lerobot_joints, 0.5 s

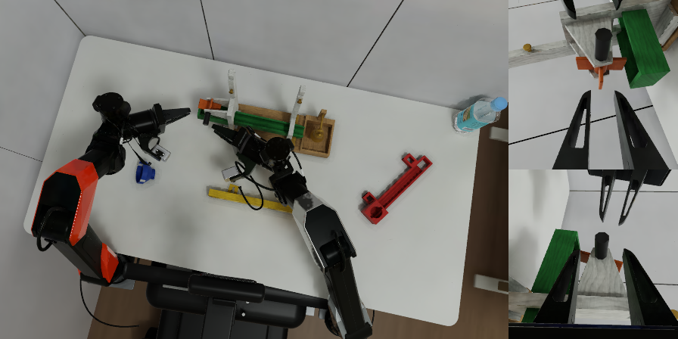R joints 40 132 -80 -53 35 -95, 406 105 130, 29 96 -3, 1 3 100, 35. L joints -3 107 -55 -34 -56 116, 429 194 145, 52 -82 -22, -1 25 -97, 21. Camera 163 -35 1047, 17 3 -98, 21 -98 1
{"right_j1.pos": 40.1, "right_j2.pos": 132.3, "right_j3.pos": -79.8, "right_j4.pos": -52.6, "right_j5.pos": 34.6, "right_j6.pos": -94.6, "right_grip.pos": 37, "left_j1.pos": -2.7, "left_j2.pos": 107.3, "left_j3.pos": -54.9, "left_j4.pos": -34.0, "left_j5.pos": -55.7, "left_j6.pos": 115.9, "left_grip.pos": 23}

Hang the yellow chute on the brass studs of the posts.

{"right_j1.pos": 40.1, "right_j2.pos": 130.0, "right_j3.pos": -78.0, "right_j4.pos": -49.6, "right_j5.pos": 33.5, "right_j6.pos": -92.2, "right_grip.pos": 48, "left_j1.pos": -2.5, "left_j2.pos": 107.0, "left_j3.pos": -58.1, "left_j4.pos": -31.5, "left_j5.pos": -58.9, "left_j6.pos": 117.4, "left_grip.pos": 24}
